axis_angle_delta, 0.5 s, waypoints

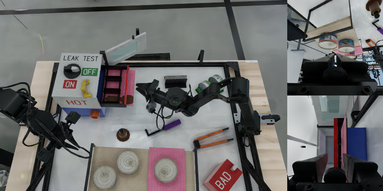R 164 34 148, 46 89 0, 0 1 -100, 31. L -130 244 267, -36 -60 -71, 87 -50 -2, 0. Camera -304 9 1034, 43 0 -90, -1 -100 -1

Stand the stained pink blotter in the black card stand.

right position: 0.0 0.3 -1.9; rotation: -0.56 -0.49 0.67 0.1; gripper: 3.0
left position: 0.0 0.0 0.0; rotation: -0.47 -0.32 0.82 0.1
